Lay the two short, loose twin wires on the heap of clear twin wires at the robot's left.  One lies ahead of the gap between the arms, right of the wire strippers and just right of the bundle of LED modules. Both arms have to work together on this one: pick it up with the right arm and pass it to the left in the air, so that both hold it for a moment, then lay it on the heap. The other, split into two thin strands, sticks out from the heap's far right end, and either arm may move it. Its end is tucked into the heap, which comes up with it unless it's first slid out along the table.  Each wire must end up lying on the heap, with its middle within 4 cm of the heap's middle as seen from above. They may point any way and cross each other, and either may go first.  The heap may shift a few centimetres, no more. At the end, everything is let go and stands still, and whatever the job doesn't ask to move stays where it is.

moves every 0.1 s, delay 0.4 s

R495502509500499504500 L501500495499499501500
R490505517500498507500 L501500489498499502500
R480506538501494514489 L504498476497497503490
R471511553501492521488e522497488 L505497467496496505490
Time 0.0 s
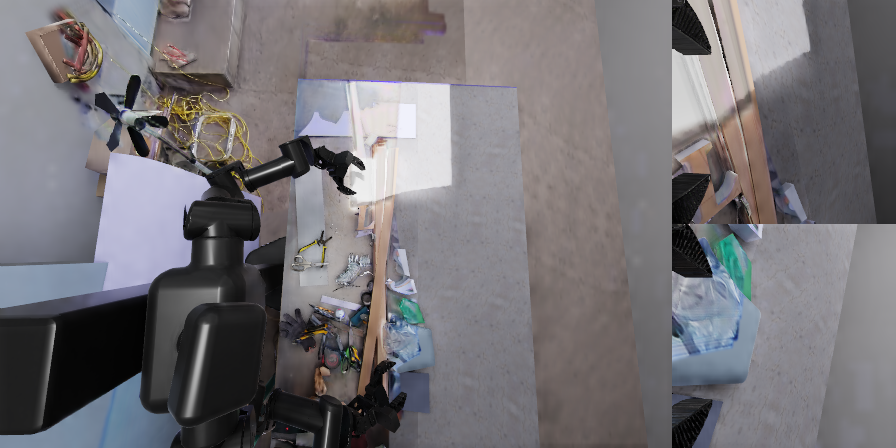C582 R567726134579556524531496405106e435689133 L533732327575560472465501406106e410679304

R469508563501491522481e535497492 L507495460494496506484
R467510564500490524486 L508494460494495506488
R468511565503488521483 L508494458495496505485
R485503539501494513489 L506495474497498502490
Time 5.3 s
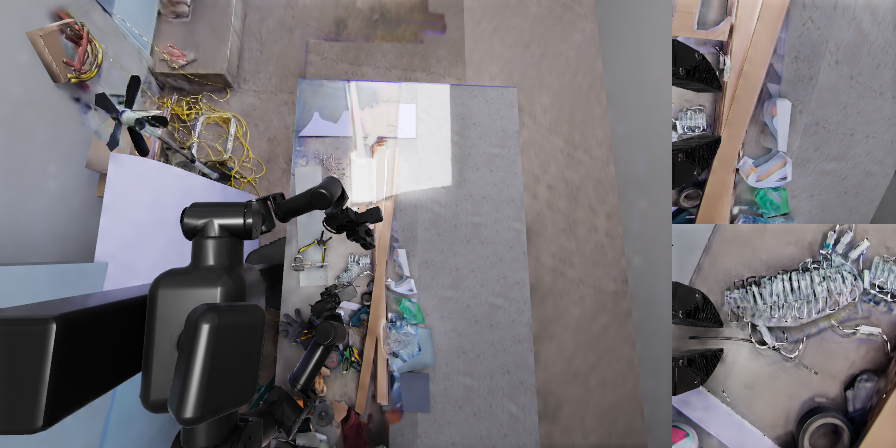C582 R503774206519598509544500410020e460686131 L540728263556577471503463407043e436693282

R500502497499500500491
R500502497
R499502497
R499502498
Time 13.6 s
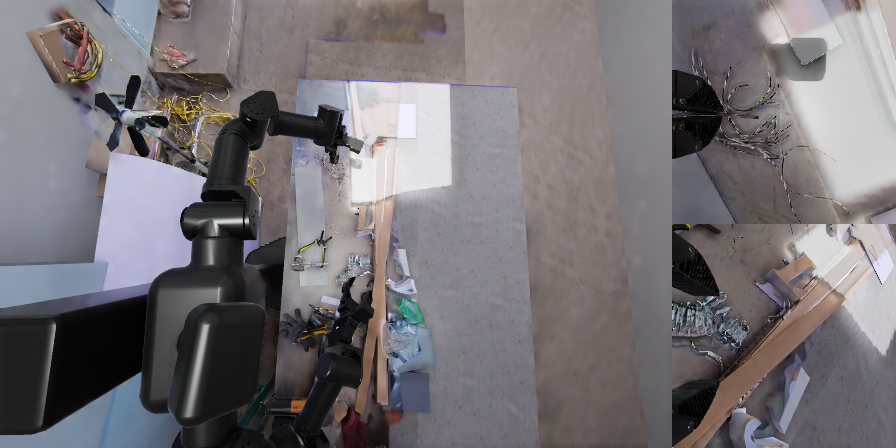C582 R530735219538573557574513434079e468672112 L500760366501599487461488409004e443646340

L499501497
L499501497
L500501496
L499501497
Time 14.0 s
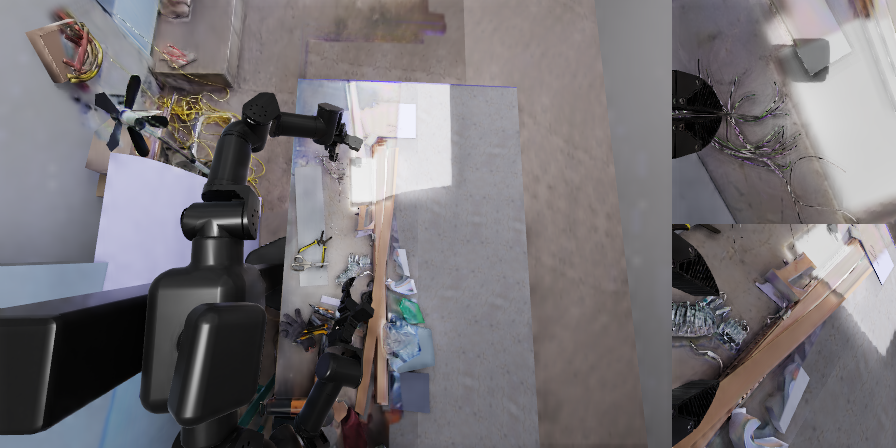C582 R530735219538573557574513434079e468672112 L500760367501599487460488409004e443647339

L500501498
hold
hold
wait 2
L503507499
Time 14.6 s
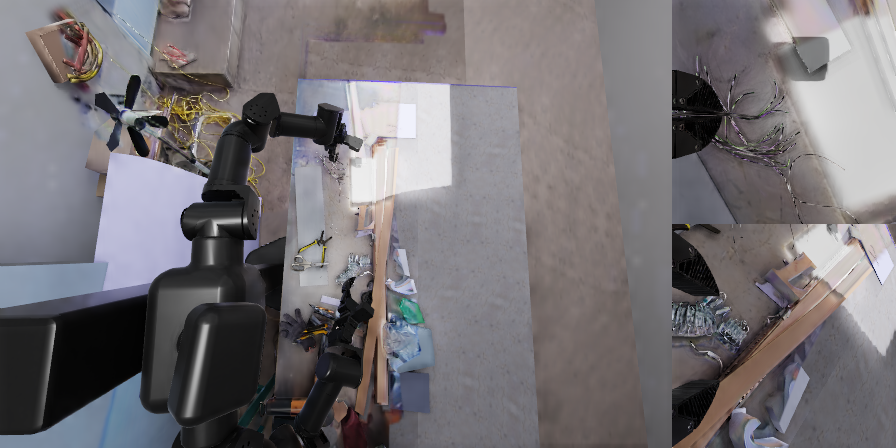C582 R530735219538573557574513434079e468672112 L500760366501599486461487409004e444647339

L505515497
L508522493
L510523494500499500497
L508517495
L506510497
L503504500500500500517
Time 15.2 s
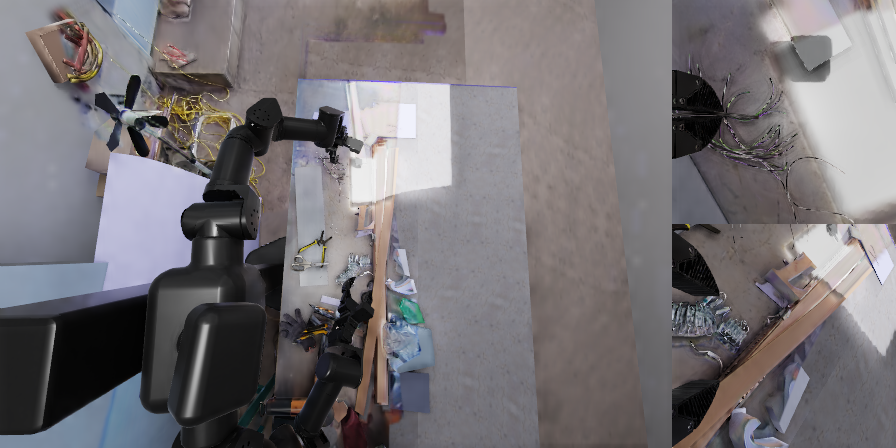C582 R530735219538573557574513434079e468672112 L501765366500599486461487409004e445651337

L502501499499500500517
L501493498500503500521
L500487497501505500513
L500477492502512499526
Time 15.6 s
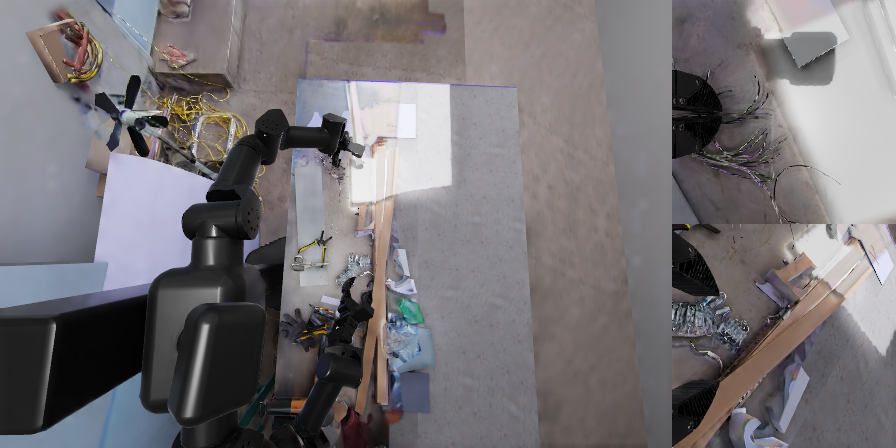C582 R530735219538573557574513434079e468672112 L504771364500599486461487409006e449656334

L501471487502518499521
L501481476502523499519
L501495467503526498510
L498504461503528499510
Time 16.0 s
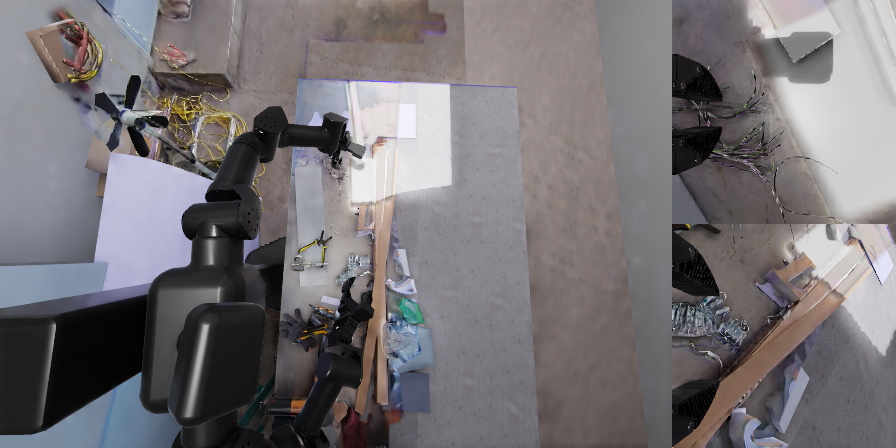C582 R530735219538573557574513434079e468672112 L504766362500599487454488412031e447652336

L498506461502528499507
L500506460502528499509
L500506461503528499507
L501507459502527498510
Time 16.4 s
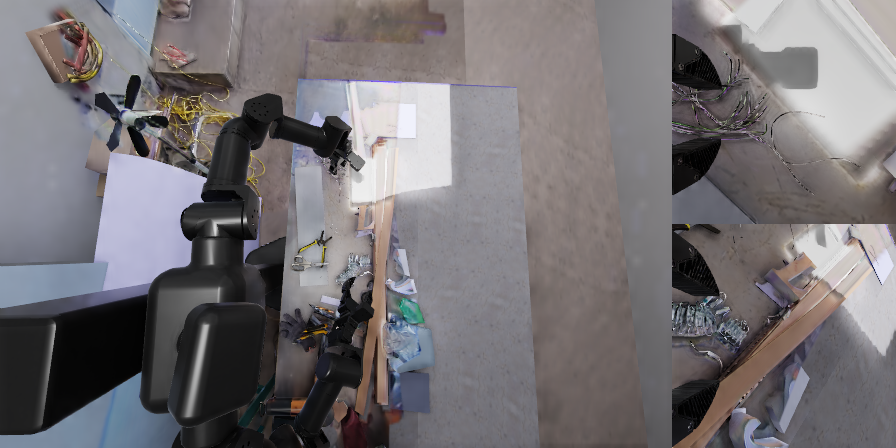C582 R530735219538573557574513434079e468672112 L505761351498600492425493434051e443645340

L502508459502527498507
L501513462501523499500
L501517465500519499500
L500515477500512500500e498518492
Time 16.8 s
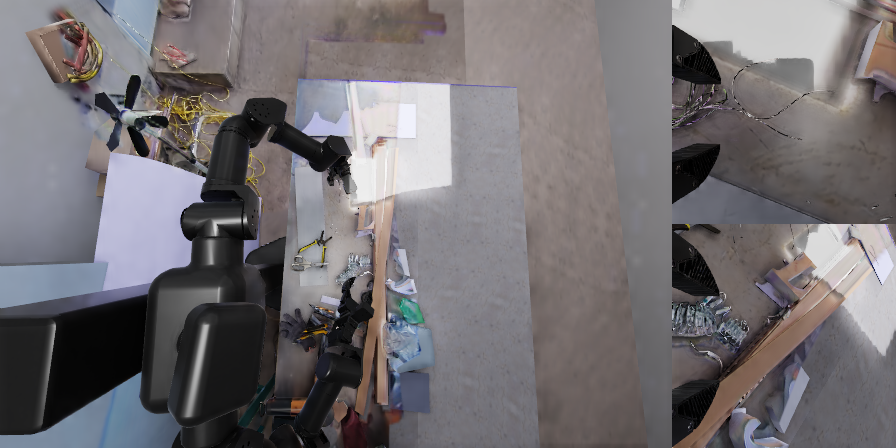C582 R530735219538573557574513434079e468672112 L506763338498600497407497464060e443644340

L499510485500507500500e498514494
L500505495
L500501498
hold
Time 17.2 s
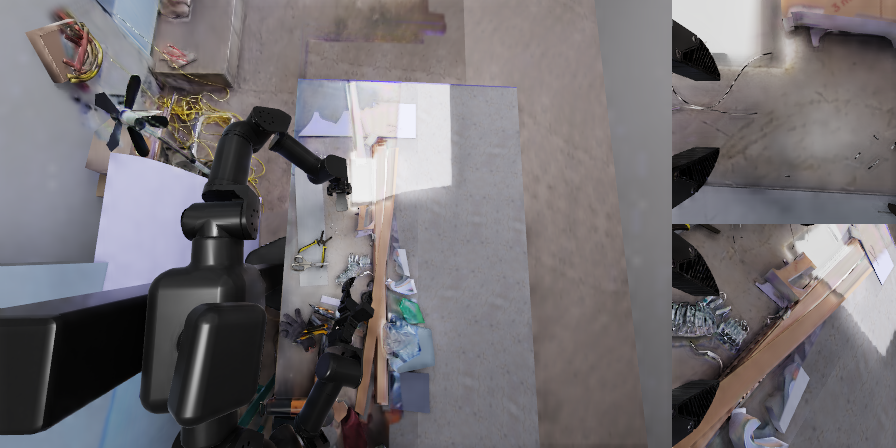C582 R530735219538573557574513434079e468672112 L507769323499600500400499497066e443649338

hold
L500503500500500500460
L500506499500500500460
L500506498500499500464
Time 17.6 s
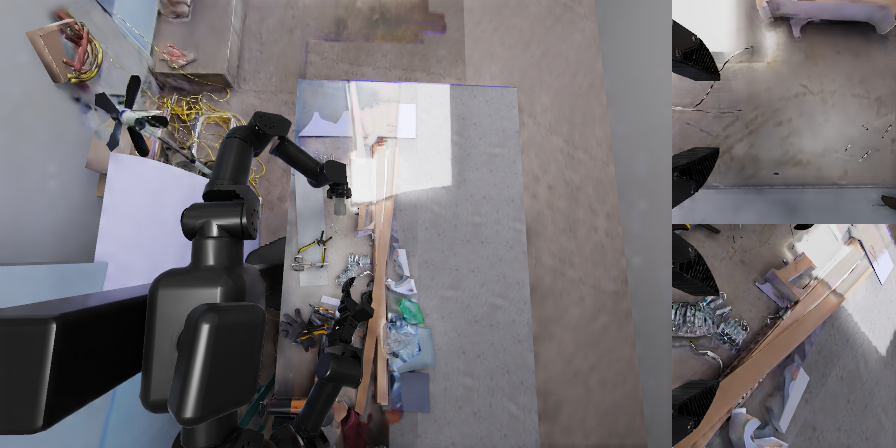C582 R530735219538573557574513434079e468672112 L507771322500600500400500499066e442652337

L501506498500499500482
L501506499500499499493
L500505499
L499504499
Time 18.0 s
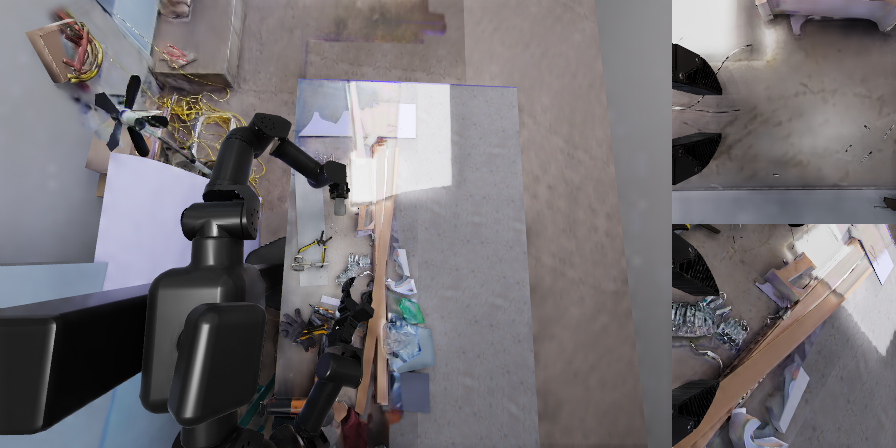C582 R530735219538573557574513434079e468672112 L506772322499600500400499498027e442653336

L499505500
L499505500
L500504500
L500500500
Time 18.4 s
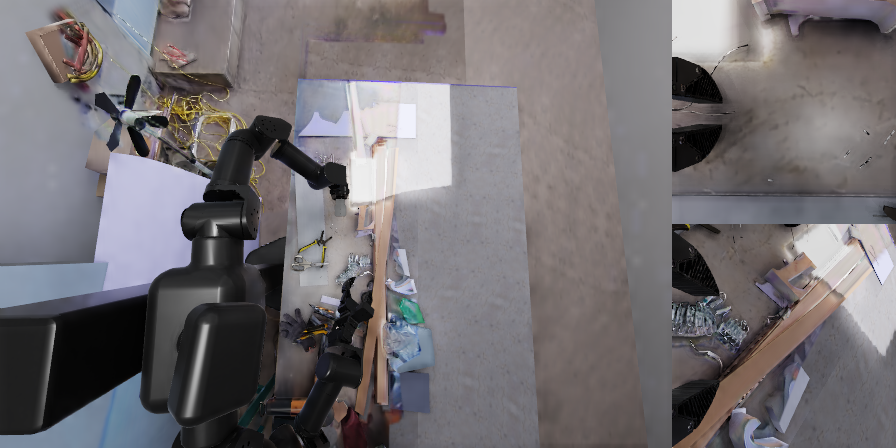C582 R530735219538573557574513434079e468672112 L507774321500600500400500497021e442655336

L500500500
hold
hold
L500501500500500500494
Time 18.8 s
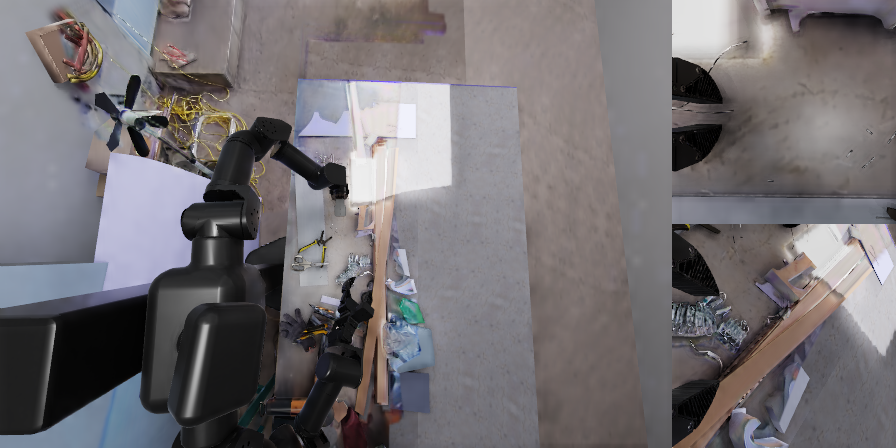C582 R530735219538573557574513434079e468672112 L507775322500600500400500497020e443656335

L500503500500500500494
L499503500500500500481
L498502500500500500484
L497502499500500501492
L497502499
L497502499
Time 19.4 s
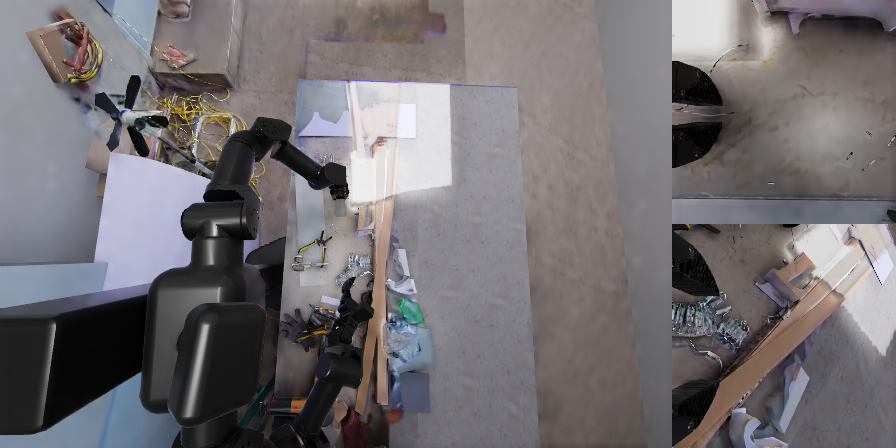C582 R530735219538573557574513434079e468672112 L507775322501600500400501497012e443656335

L497502499
L503500489497500500498
L508499479494500500498
L513499471495500500498
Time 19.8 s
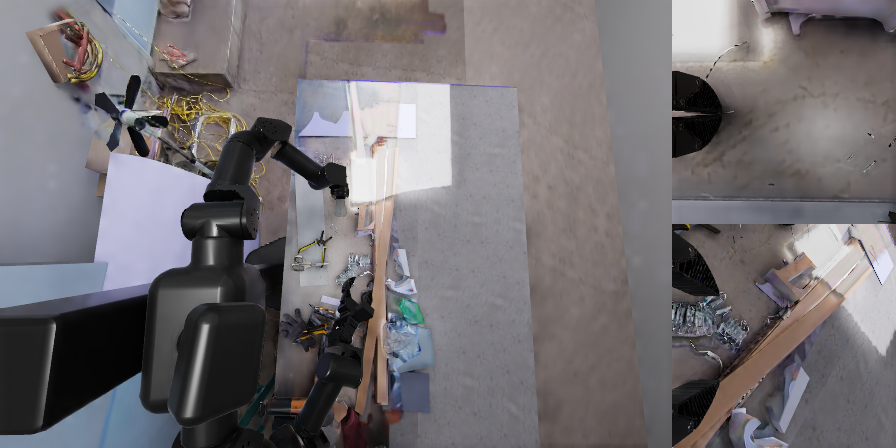C582 R530735219538573557574513434079e468672112 L507775322501600500400501498003e443656335

L514499472
L509499482
L504477492
L502454498
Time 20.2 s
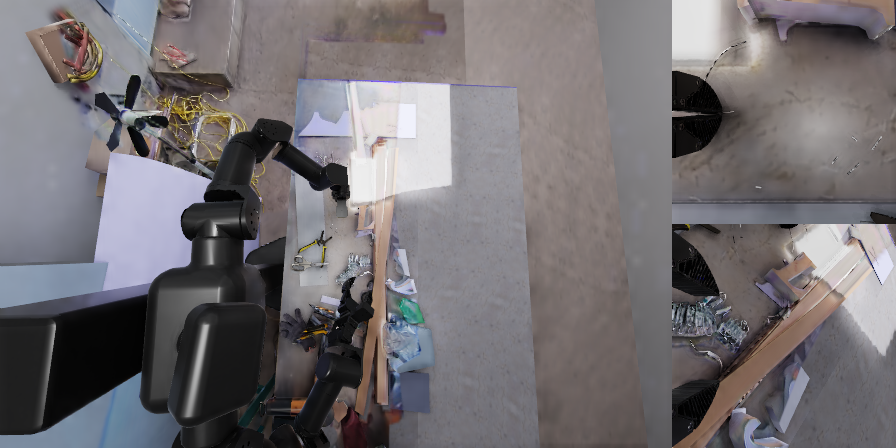C582 R530735219538573557574513434079e468672112 L509775317500600496400500497003e443657334

L504466499
L502489498
L498500498
hold
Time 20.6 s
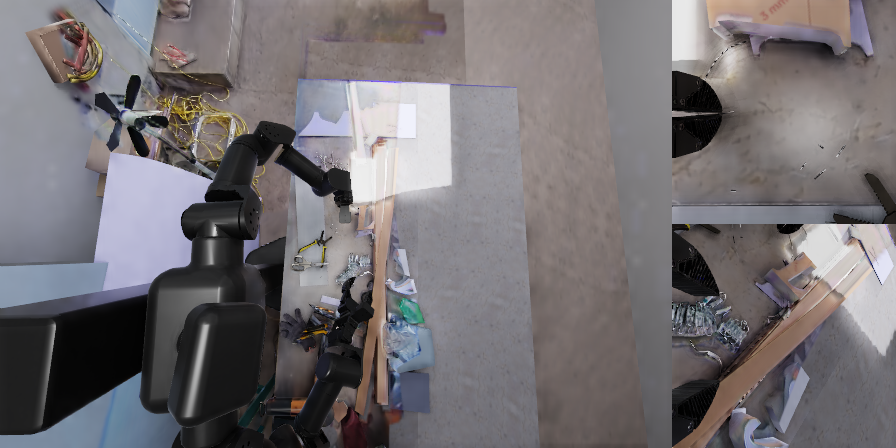C582 R530735219538573557574513434079e468672112 L512769311500600495400500497003e444658334

hold
L494500513500497500498
L488499527500494500498
L480498550502491501498
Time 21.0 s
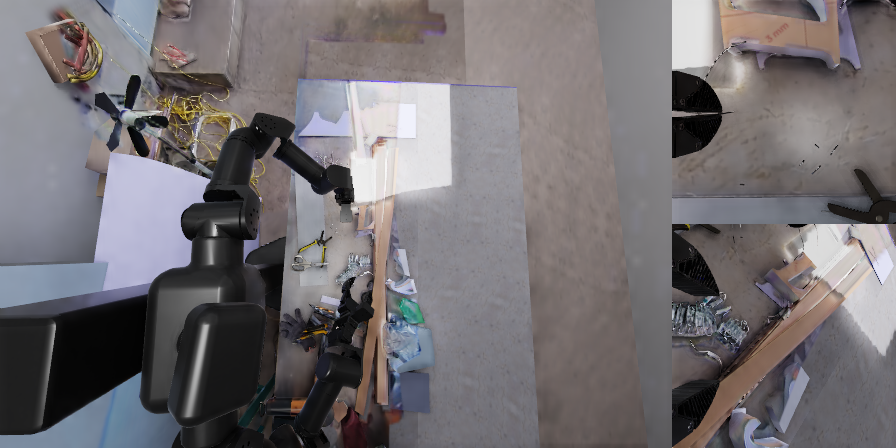C582 R530735219538573557574513434079e468672112 L513763311501600495400501497003e444652337

L475498563503488501498
L472498570504486501498
L471498569503487501498
L474503562503489501498
L478508555503490501498
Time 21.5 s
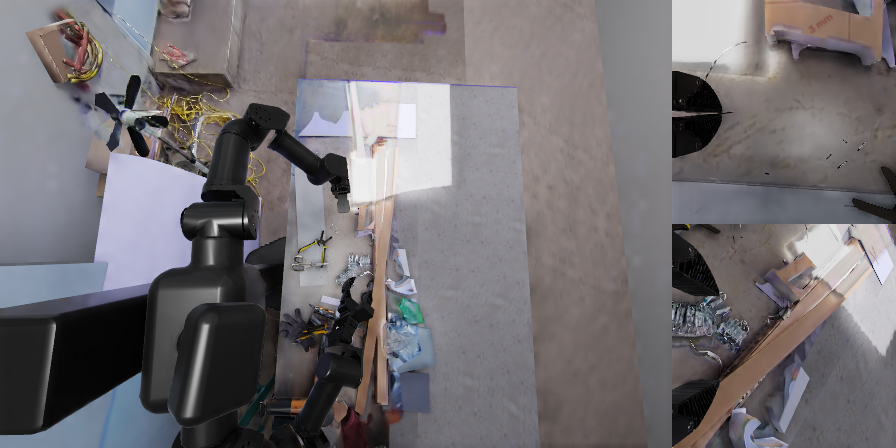C582 R530735219538573557574513434079e468672112 L507763324501600495401500487003e442645340

L485517535502495501498
L490523523
L495519509
L498511508
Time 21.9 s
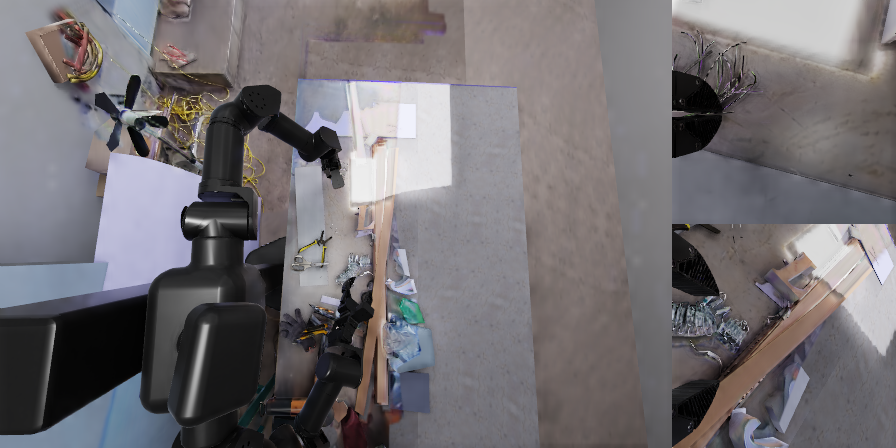C582 R530735219538573557574513434079e468672112 L495764352500600499405500468003e440636343

L501504504500499499518
L500501501499500500518
L500493502500500500524
L499488504500500500515
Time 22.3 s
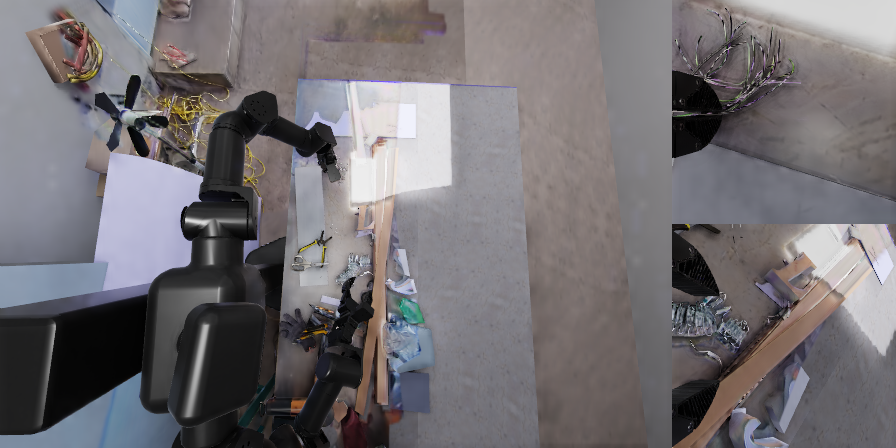C582 R530735219538573557574513434079e468672112 L492771358499600500406500467003e439641342

L496474507500500500534
L492464509501500500529
L491460511501501500540
L488462508500502501533
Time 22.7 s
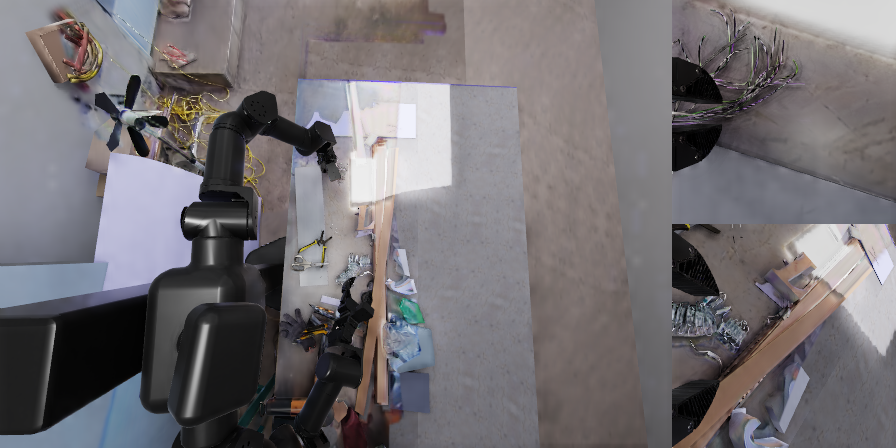C582 R530735219538573557574513434079e468672112 L492770359499600499406499466023e439639342

L488472507501501501531e523456498
L491482504501501501519e517472496
L493494500500501502510
L498499501
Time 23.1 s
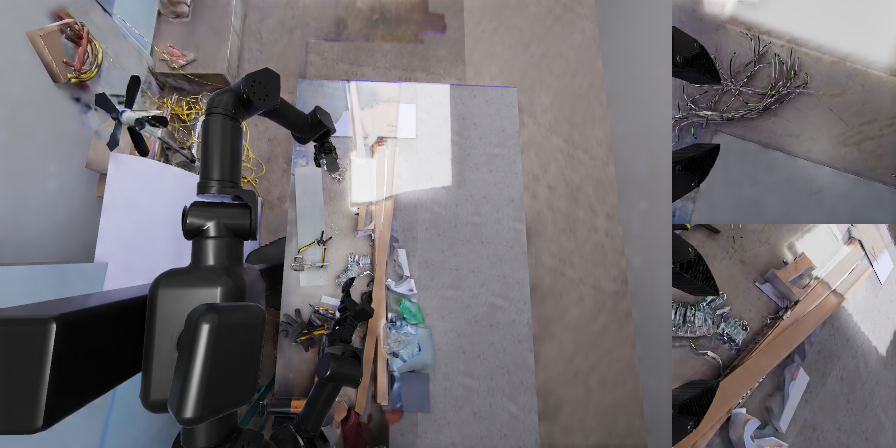C582 R530735219538573557574513434079e468672112 L490753362501600499406500466071e445620345

hold
hold
hold
hold
